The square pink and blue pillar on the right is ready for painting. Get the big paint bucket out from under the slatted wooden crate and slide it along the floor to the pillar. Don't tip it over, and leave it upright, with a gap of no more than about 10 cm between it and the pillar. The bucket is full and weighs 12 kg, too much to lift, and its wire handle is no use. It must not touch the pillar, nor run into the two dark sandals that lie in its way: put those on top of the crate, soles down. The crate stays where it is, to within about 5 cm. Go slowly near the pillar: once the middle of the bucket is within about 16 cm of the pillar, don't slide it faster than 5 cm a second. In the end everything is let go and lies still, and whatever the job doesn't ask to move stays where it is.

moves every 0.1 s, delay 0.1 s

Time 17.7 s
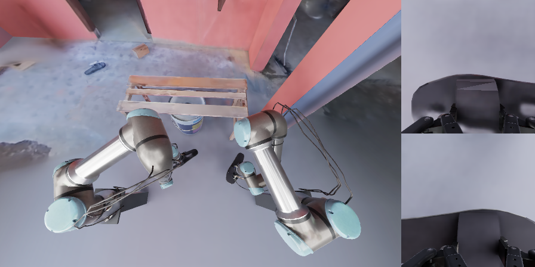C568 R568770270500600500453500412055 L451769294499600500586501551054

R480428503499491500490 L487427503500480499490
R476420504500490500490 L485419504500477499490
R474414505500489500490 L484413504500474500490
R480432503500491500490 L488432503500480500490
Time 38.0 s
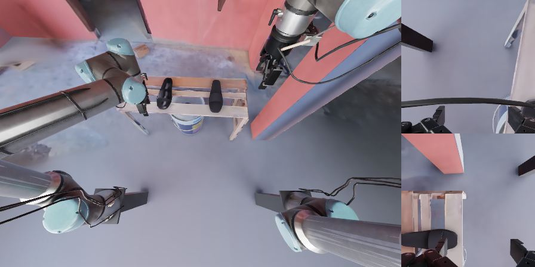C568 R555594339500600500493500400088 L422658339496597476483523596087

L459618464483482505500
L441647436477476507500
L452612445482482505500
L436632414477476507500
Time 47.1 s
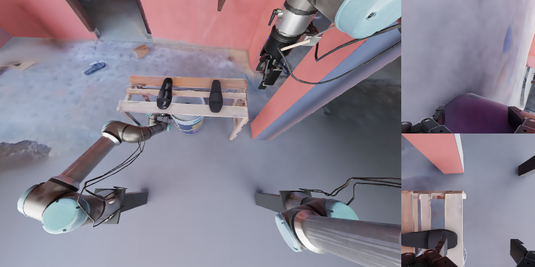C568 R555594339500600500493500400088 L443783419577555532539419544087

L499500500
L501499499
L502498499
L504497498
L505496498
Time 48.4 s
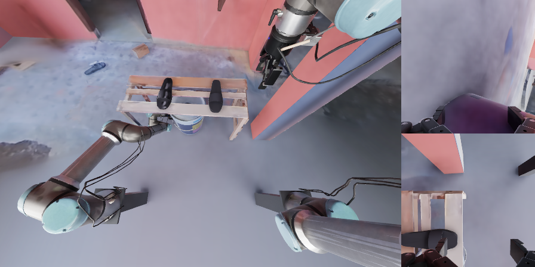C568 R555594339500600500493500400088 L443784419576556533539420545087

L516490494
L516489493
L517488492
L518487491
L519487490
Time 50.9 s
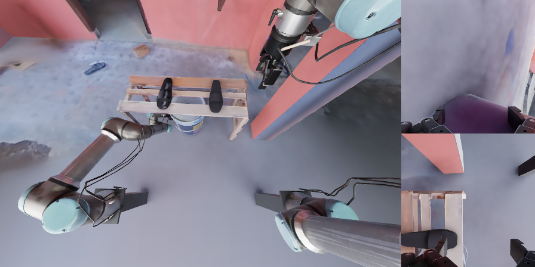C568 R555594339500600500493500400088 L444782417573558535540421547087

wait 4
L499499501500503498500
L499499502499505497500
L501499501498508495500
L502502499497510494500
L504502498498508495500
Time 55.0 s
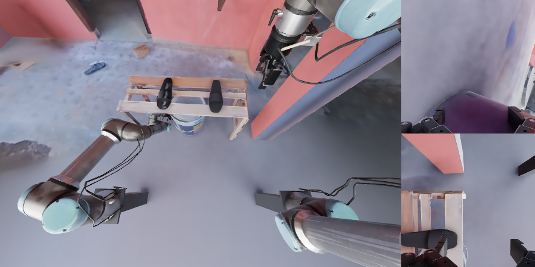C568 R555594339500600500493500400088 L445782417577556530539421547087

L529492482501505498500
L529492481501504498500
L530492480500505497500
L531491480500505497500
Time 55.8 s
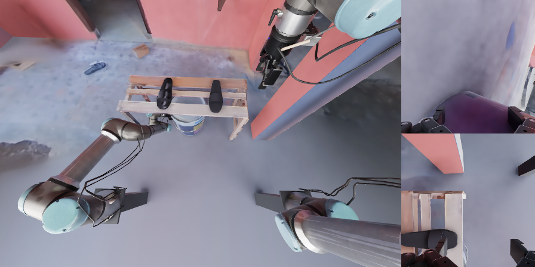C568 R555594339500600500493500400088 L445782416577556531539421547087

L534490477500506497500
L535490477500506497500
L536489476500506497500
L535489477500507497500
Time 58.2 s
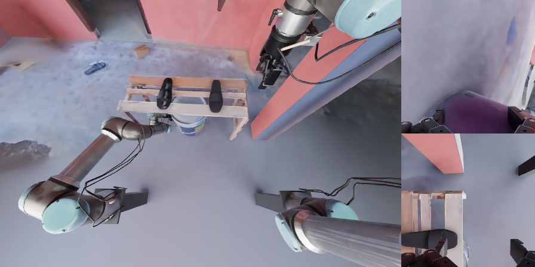C568 R555594339500600500493500400088 L447782413577556530539421547087

L500500500500500500500
hold
L499500502
L499501503
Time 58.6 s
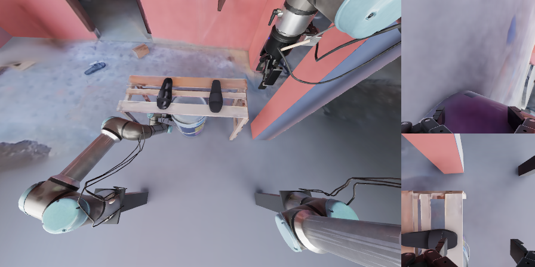C568 R555594339500600500493500400088 L447782413577556530539421547087

L498501503
L497502503
L497503502
L497502501
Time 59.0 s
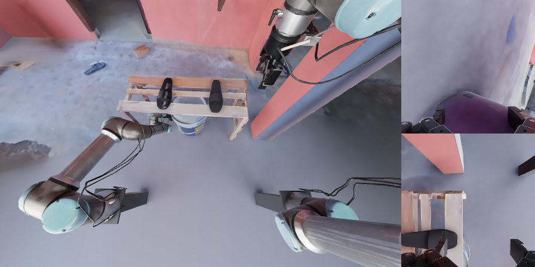C568 R555594339500600500493500400088 L447781413577556530539421547087

L498502500
L499502500
hold
hold
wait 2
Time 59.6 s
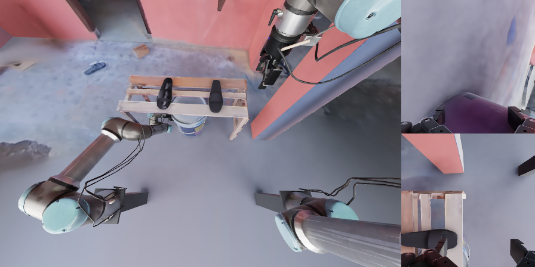C568 R555594339500600500493500400088 L447782414577556530539421547087

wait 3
L501499499
L502498499
L504498499
L505498500
L507496501
L507496501
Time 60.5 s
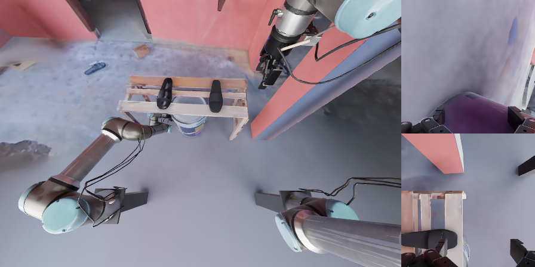C568 R555594339500600500493500400088 L447783413577557530540421548087

L507495501
L507495501
L508495500
L508494500
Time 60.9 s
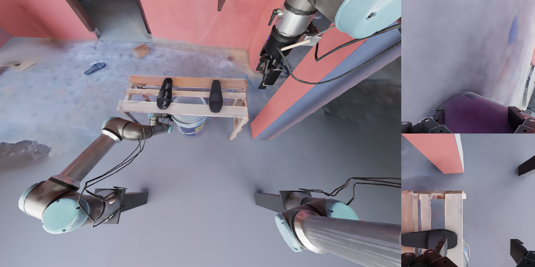C568 R555594339500600500493500400088 L448782413576557530539422548087

L509494499
L509493498
L510493498
L510492498
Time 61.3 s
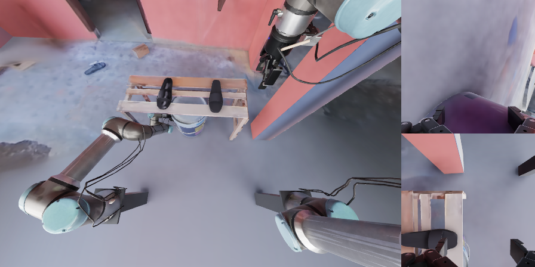C568 R555594339500600500493500400088 L448782413576557531539422548087

L511492497
L512491497
L513491497
L514490497
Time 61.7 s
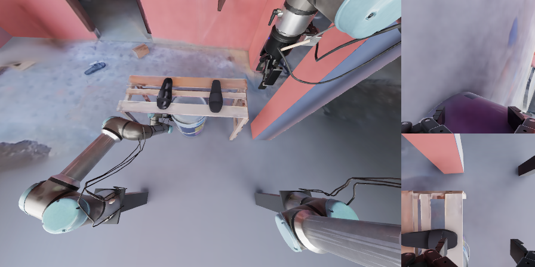C568 R555594339500600500493500400088 L448782413576558531539422549087

L516490497501502498500
L517490496501503498500
L517490496501503498500
L518490496501503498500
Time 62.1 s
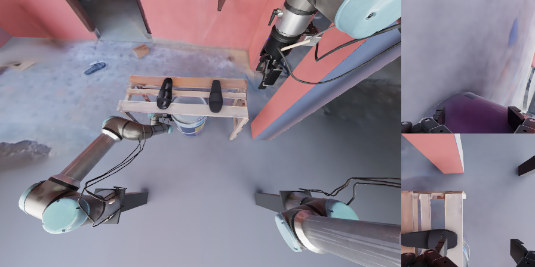C568 R555594339500600500493500400088 L448782413575558531539422549087

L518491495501503498500
L518492493
L518492493
L519492493
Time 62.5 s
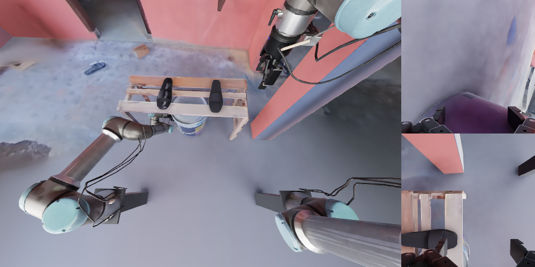C568 R555594339500600500493500400088 L449781414576557531539422549087

L519492492
L519492492
L519491491
L519491491
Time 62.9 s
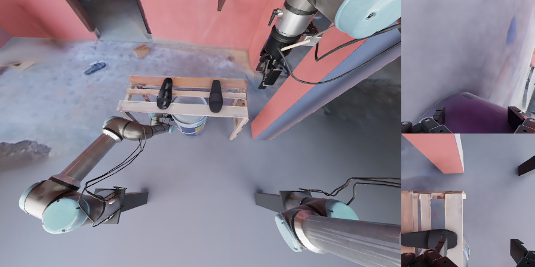C568 R555594339500600500493500400088 L450781414576557531539422548087

L519491490
L519490490
L520490489
L520489488
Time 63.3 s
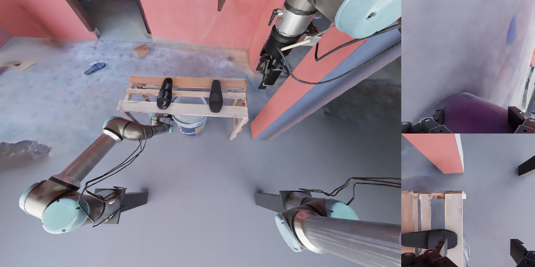C568 R555594339500600500493500400088 L450781414576557531539422548087

L520489488
L520489488
L521490489500503498500
L522490490500503498500
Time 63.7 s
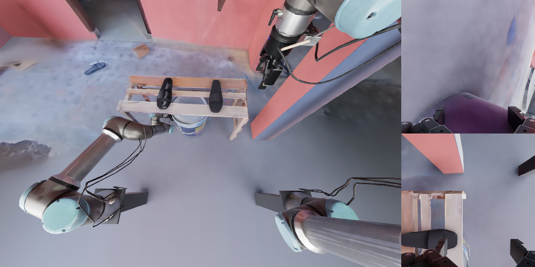C568 R555594339500600500493500400088 L450781414575558532539422549087

L521490490500503498500
L521490490501503498500
L521491490501504498500
L520490490501504498500
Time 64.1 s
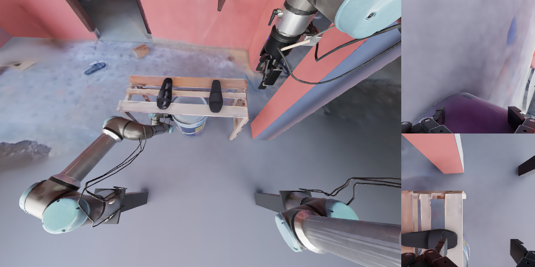C568 R555594339500600500493500400088 L450781414575558532539422549087

L520490490501504498500
L500500500500500500500
hold
L499500501
L500501502
L499501502
L499501502
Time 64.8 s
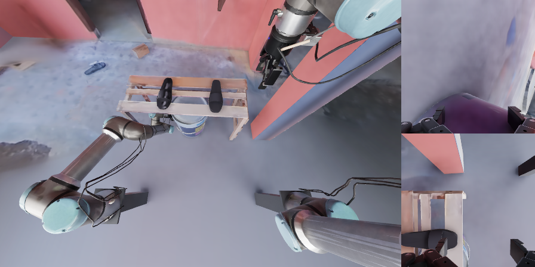C568 R555594339500600500493500400088 L450781414575558532539422549087

L499501502
hold
hold
hold
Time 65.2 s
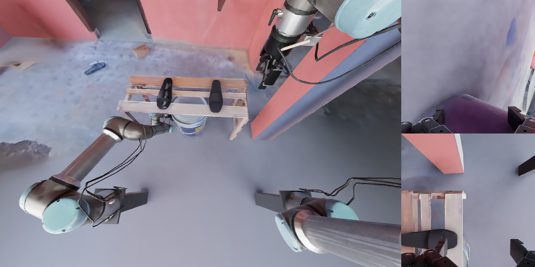C568 R555594339500600500493500400088 L450781414575558532539422549087

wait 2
L501499499
L502499499
L502499499
L503498499
L504497499
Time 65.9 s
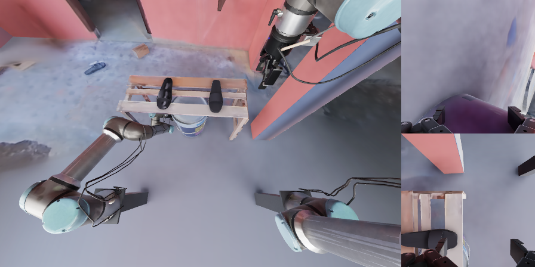C568 R555594339500600500493500400088 L450782414575558532539422549087

L503497500
L504496500
L504495500
L504495500
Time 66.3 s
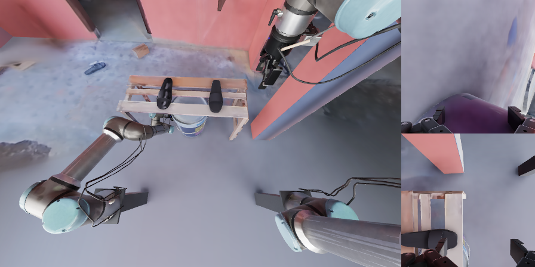C568 R555594339500600500493500400088 L450782414575558532539422549087

L505495500
L506495499
L506495499
L507494499
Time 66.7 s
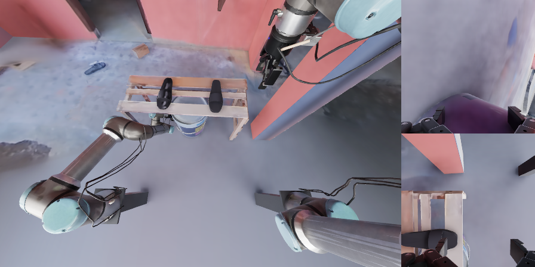C568 R555594339500600500493500400088 L450782414574558532539423550087

L508494499
L508494499
L508494499
L508494499
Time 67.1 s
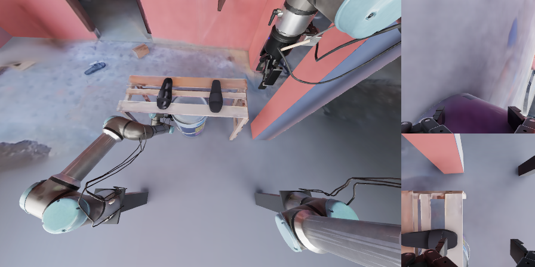C568 R555594339500600500493500400088 L451782414574559533539423550087

L508494499
L508494499
L508494499
L508494499
L508494499
L508494499
L508494499
L509494499
L510494499
L510494499
L510493499
L511493499
L510492499
L510492498
L511491498
L511491498
L511491498
L512491498
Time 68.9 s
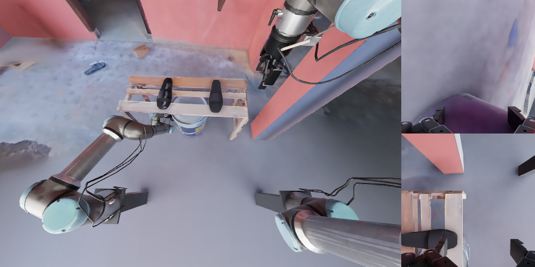C568 R555594339500600500493500400088 L451782414574559533539423551087

L513491498
L514492498
L515492498501502498500
L515492498501502498500
L515492497501502498500
L515493496
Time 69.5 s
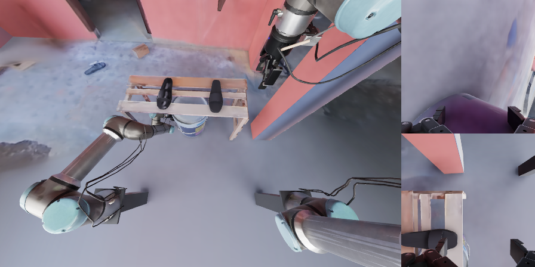C568 R555594339500600500493500400088 L451781414574559533539423551087

L514494495
L515494495501503499500
L516494494501503499500
L517494493501503499500
L518495493501503499500
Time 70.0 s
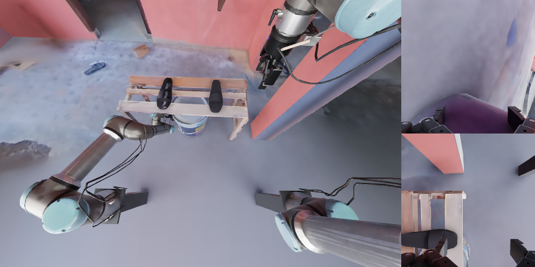C568 R555594339500600500493500400088 L452781414574559534539423551087

L518494492
L519495491
L519495490
L518495489
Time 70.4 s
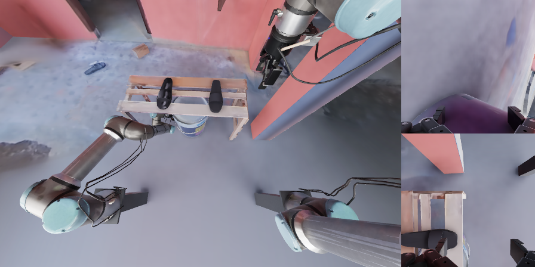C568 R555594339500600500493500400088 L452781414574559534539423550087

L518494488
L519494488
L519493487
L520493485
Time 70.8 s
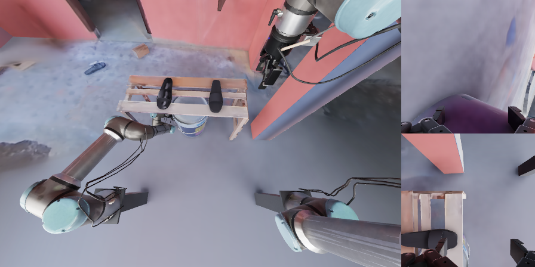C568 R555594339500600500493500400088 L453781415574559534539423550087

L521493485500503498500
L522494486500503498500
L522493485500503498500
L523493485500503498500
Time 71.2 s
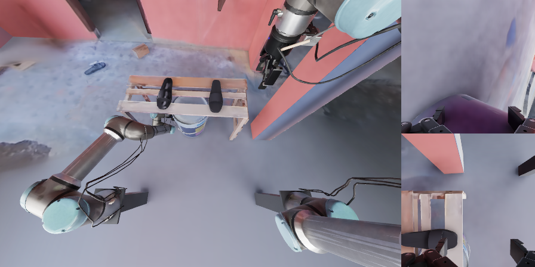C568 R555594339500600500493500400088 L453781414573559534539423550087

L523493484500504498500
L524492484500504498500
L524492483500504498500
L526493483500504498500
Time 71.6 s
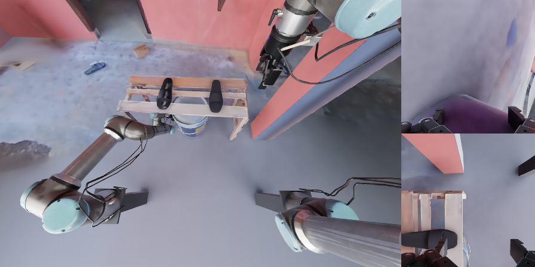C568 R555594339500600500493500400088 L453781414573559535538423551088

L526492482500504498500
L527493482500505498500
L529493482500505498500
L529492481500505498500
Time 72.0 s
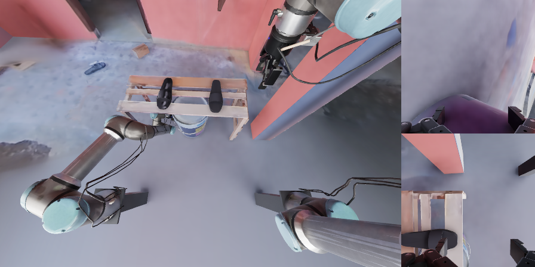C568 R555594339500600500493500400088 L453781414572559535538423551088

L529492481500505498500
L530492481500505498500
L530492480500505498500
L530492480500506497500
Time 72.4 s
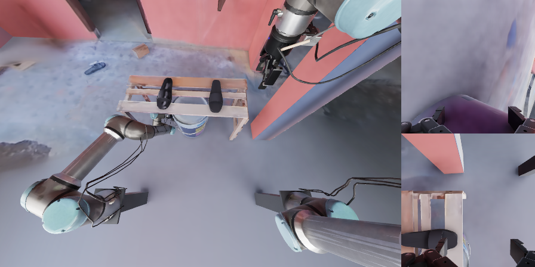C568 R555594339500600500493500400088 L453781413572560536538423551088

L531491480500506497500
L531491479500505497500
L531491480500506497500
L531491479500506497500
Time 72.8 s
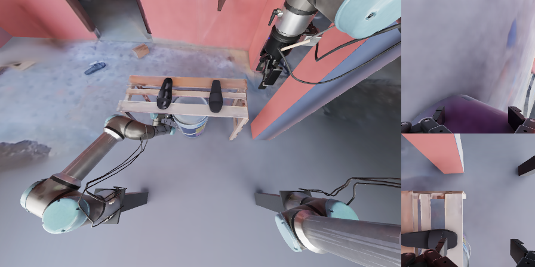C568 R555594339500600500493500400088 L453781413572559536538423551088

L532490478500506498500
L532491478500506497500
L533491479500506497500
L533491478500506497500
L533491478500506498500
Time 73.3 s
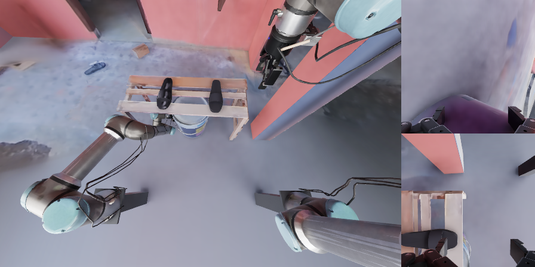C568 R555594339500600500493500400088 L453781413572559536538423551088

L533490478500505498500
L533490477500505498500
L500500500500500500500
L500500500
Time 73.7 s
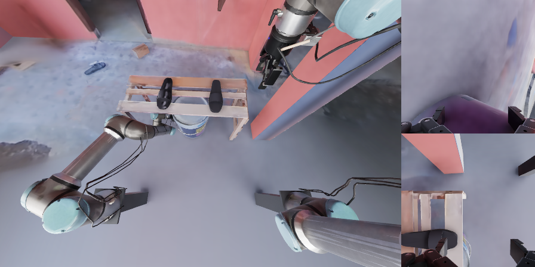C568 R555594339500600500493500400088 L453781412572560536538423551088

L495500501
L495500502
L495500502
L496500502
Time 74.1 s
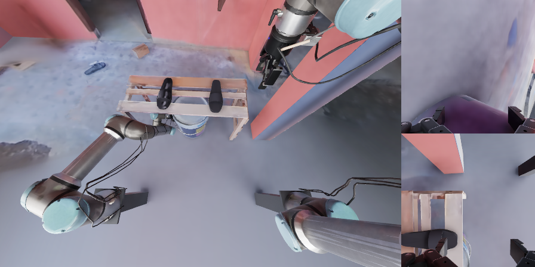C568 R555594339500600500493500400088 L453781412572560536538423551088

L498500501
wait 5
L502500500
L502501499
L503501499
L504501499
L505500499
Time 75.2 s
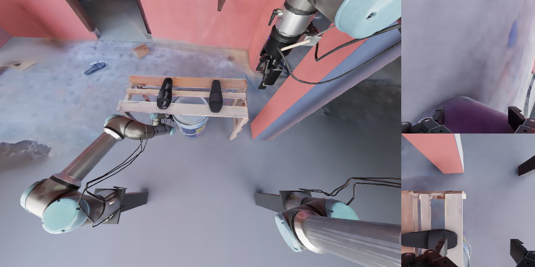C568 R555594339500600500493500400088 L452781413572560536538423551088

L506500500
L506499500
L506499500
L506499500
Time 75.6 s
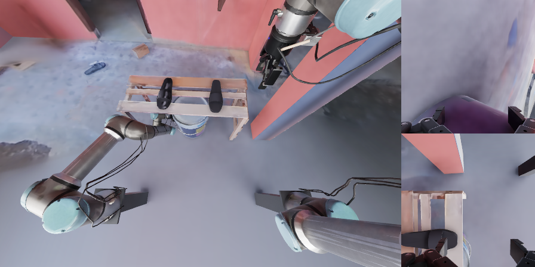C568 R555594339500600500493500400088 L453781413572560536538423551088

L506499499
L507499499
L507498498
L508498497
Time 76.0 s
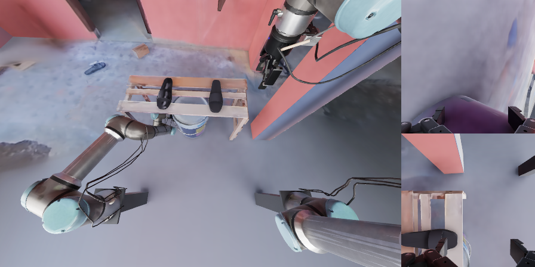C568 R555594339500600500493500400088 L454781413571560536538423551088

L508497497
L509496496
L509496496
L510495495
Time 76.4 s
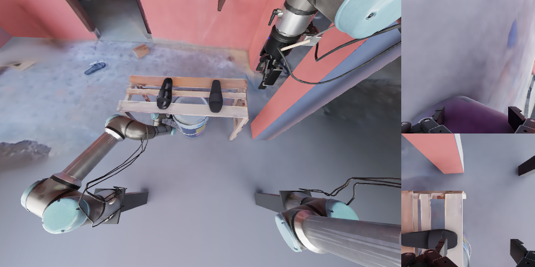C568 R555594339500600500493500400088 L454781413571560537538423551088

L511494495
L512494495
L514495495
L515495495
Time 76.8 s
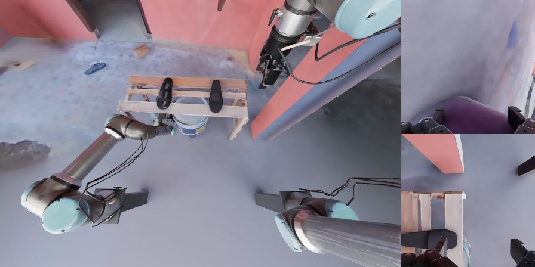C568 R555594339500600500493500400088 L454781413570560537538424552088

L516495495
L516495495
L517494494
L516494494
L517493493
L517492493
L517492492
L518491492
L519491492
L519491492
L519490491
L519490491
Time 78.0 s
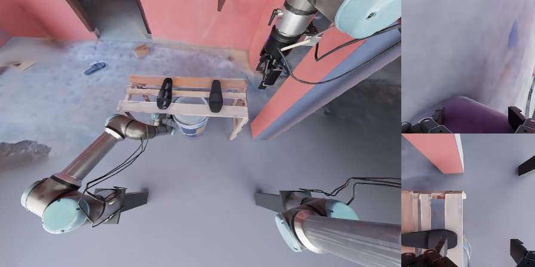C568 R555594339500600500493500400088 L454781413570561537538424552088

L518490492
L518490491
L518490490
L519490490
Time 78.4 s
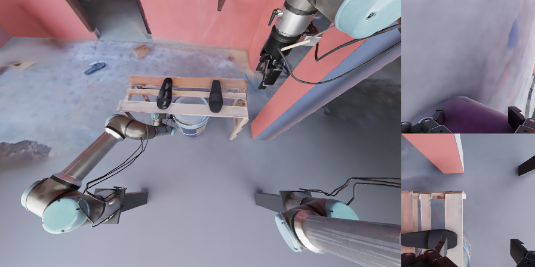C568 R555594339500600500493500400088 L454781413570561537538424552088

L519491492500503498500
L520491492500503498500
L519491492500503498500
L519491492500503498500
L519491493500503498500
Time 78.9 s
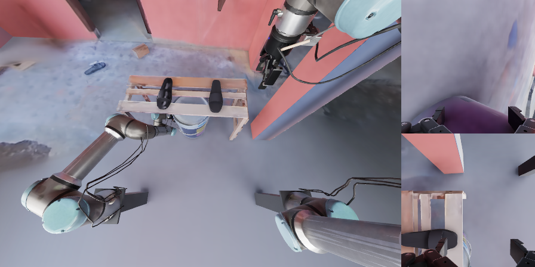C568 R555594339500600500493500400088 L454781412570561538538424552088

L518491493500503498500
L518491492500503498500
L517490493500503498500
L517490493500503498500
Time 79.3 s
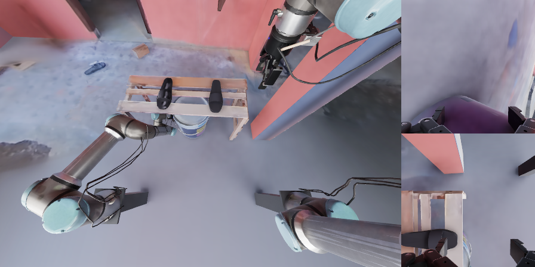C568 R555594339500600500493500400088 L454781412570561537539424552088

L517490493500502498500
L517490493500502498500
L517491494500502498500
L517491494500502498500
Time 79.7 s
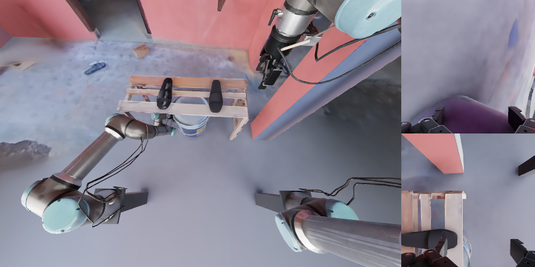C568 R555594339500600500493500400088 L454781412570561537539424552088

L517491494500502498500
L500500500500500500500
L500500500
L499500500
L498500500
L498500500
L498500500
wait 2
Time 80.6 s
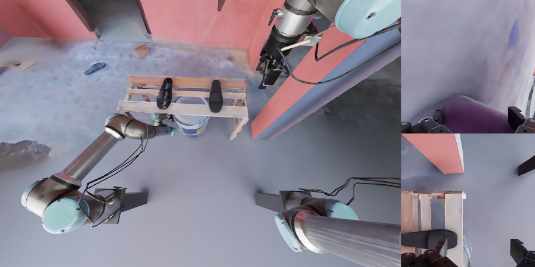C568 R555594339500600500493500400088 L454781412570561537539424552088

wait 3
L501500501502502498500
L502500502503505497500
L504501503505507495500
L504503502505509495500
L507502502506510494500
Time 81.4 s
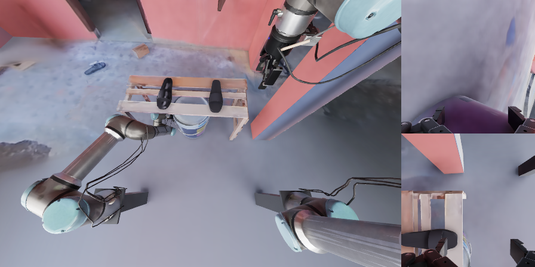C568 R555594339500600500493500400088 L455781412573558536538421548088

L508501501506510494500
L510500500505508495500
L511498498503506497500
L513496496502504498500
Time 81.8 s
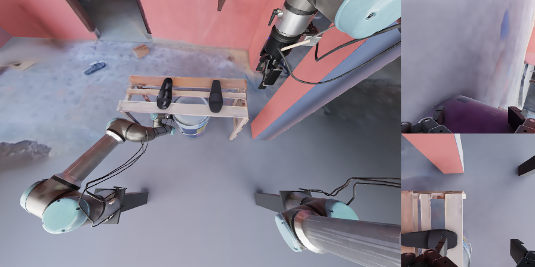C568 R555594339500600500493500400088 L455781413577554534538418543088

L514495494501503499500
L515494493
L517492492
L518492492
